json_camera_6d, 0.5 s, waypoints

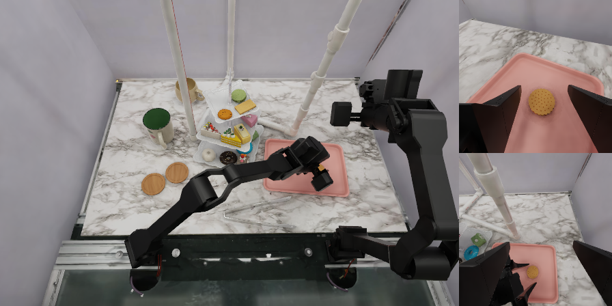R 357 -115 690, 2 -26 96, 100 2 -2, 84. L 327 38 875, 76 1 65, 38 81 -46, 62. Camera 850, 0 -49 -87
{"right": {"position": [0.357, -0.115, 0.690], "rotation": [0.017, -0.965, -0.263, 1.000, 0.022, -0.017], "gripper": 0.084}, "left": {"position": [0.327, 0.038, 0.875], "rotation": [0.523, -0.593, -0.612, 0.378, 0.805, -0.457], "gripper": 0.062}}

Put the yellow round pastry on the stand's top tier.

{"right": {"position": [0.357, -0.115, 0.690], "rotation": [0.017, -0.965, -0.262, 1.000, 0.022, -0.018], "gripper": 0.086}, "left": {"position": [0.336, 0.060, 0.922], "rotation": [0.518, -0.595, -0.614, 0.379, 0.804, -0.458], "gripper": 0.062}}
